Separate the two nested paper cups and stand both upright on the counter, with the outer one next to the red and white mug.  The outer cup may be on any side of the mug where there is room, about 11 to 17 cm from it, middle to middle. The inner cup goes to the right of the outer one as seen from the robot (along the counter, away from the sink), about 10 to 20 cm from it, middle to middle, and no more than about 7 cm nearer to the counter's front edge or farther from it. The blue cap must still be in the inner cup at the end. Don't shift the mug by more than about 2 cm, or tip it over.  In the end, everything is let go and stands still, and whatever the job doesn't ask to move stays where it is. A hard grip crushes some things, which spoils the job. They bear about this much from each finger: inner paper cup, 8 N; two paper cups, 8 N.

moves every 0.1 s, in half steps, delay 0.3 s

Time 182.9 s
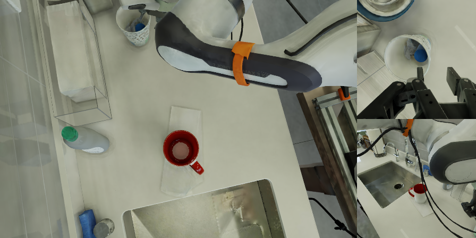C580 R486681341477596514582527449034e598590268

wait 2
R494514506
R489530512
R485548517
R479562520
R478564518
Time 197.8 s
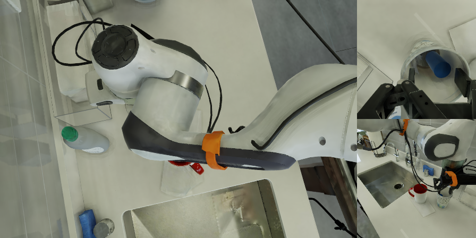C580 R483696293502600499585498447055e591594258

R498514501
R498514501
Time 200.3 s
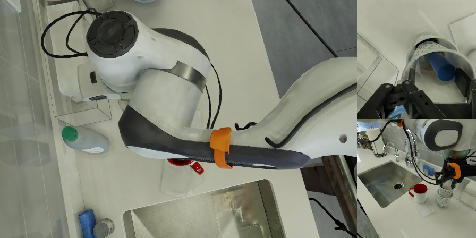C580 R481682292498600498585501447055e595591258

R511458507505502492500
R510476508506502494500
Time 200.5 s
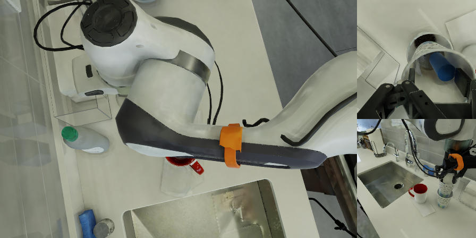C580 R481676292497600498585501448055e596590258

R509484506506502494500
R509486506504502495500
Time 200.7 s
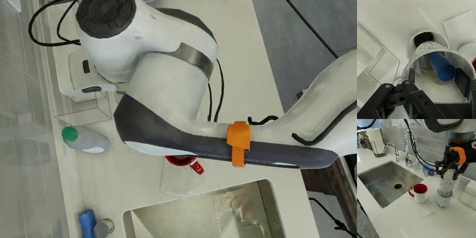C580 R482671292498600498585501448055e597589258

R508486505504502495500
R505486504504504495500
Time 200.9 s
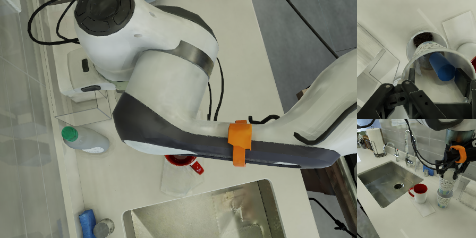C580 R482671292498600498585501448055e597589258

R502488503
R499494503
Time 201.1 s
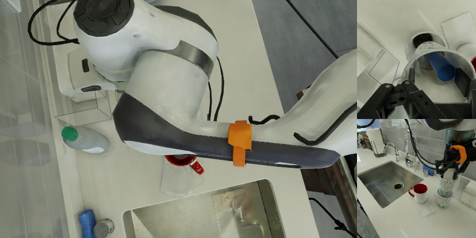C580 R482670292499600499586500448055e597589258

hold
R498504501
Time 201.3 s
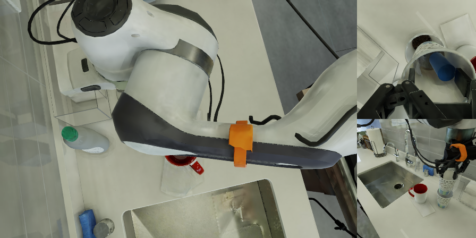C580 R483669293500600499585500448055e597589258

R498506501
R497504499
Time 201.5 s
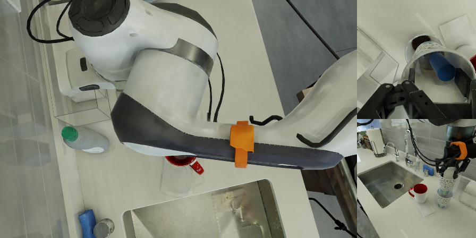C580 R483668293500600500585500447055e597589258

R497504499
hold
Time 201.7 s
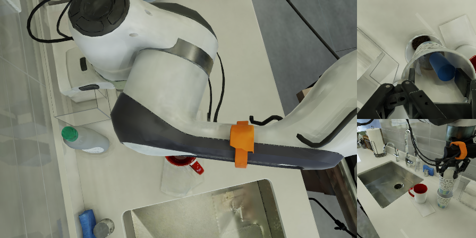C580 R483668293501600500585499447055e597589258

hold
hold
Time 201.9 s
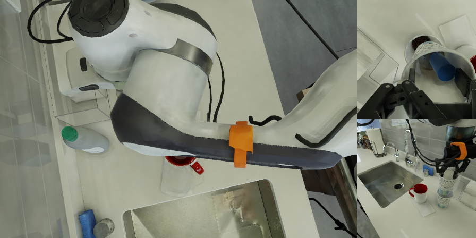C580 R483669293501600500585499447055e597589258

hold
R499492524
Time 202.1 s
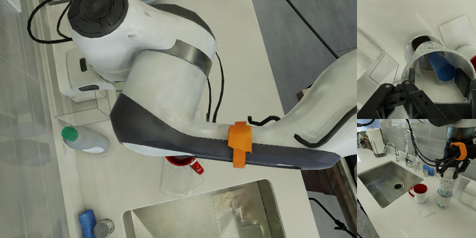C580 R483669293501600500585499447055e596590258

R497488547
R496488576
R493490594
R491496595
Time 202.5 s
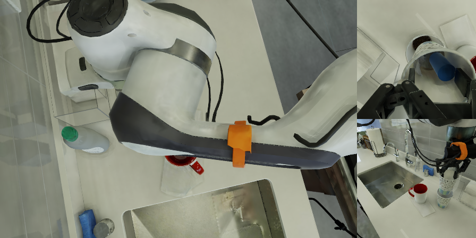C580 R482669294501600500584500446055e596590259

R487502593
R484508591498494501500
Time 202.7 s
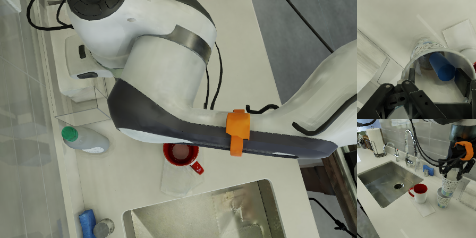C580 R483667301501600501584500445055e595591261

R483510589497494502500
R482508561497494502500
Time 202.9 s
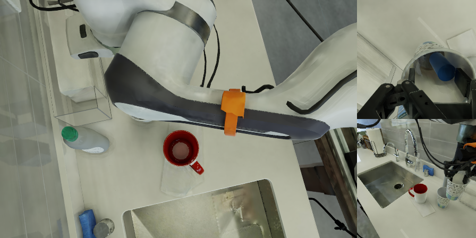C580 R483667307501600501583500445055e594593263

R484530550495494503500
R483550541497494502500
